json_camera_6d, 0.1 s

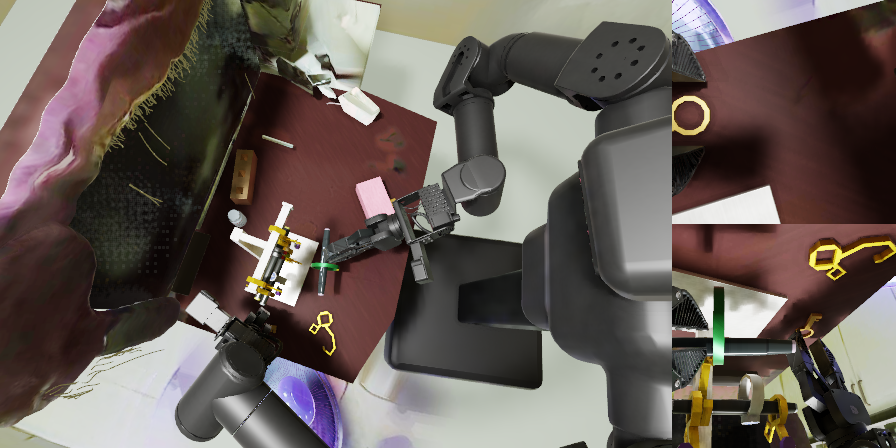R -15 69 748, -84 40 37, -49 -27 -83, 14. L -197 241 803, -18 13 97, 59 -77 22, 51. Camera 859, 0 -26 -97
{"right": {"position": [-0.015, 0.069, 0.748], "rotation": [0.231, 0.877, -0.420, -0.493, -0.267, -0.828], "gripper": 0.014}, "left": {"position": [-0.197, 0.241, 0.803], "rotation": [-0.784, -0.618, -0.063, 0.593, -0.775, 0.219], "gripper": 0.051}}

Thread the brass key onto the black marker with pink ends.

{"right": {"position": [-0.015, 0.069, 0.748], "rotation": [0.231, 0.877, -0.422, -0.493, -0.268, -0.828], "gripper": 0.000}, "left": {"position": [-0.197, 0.243, 0.810], "rotation": [-0.784, -0.618, -0.060, 0.593, -0.774, 0.220], "gripper": 0.046}}
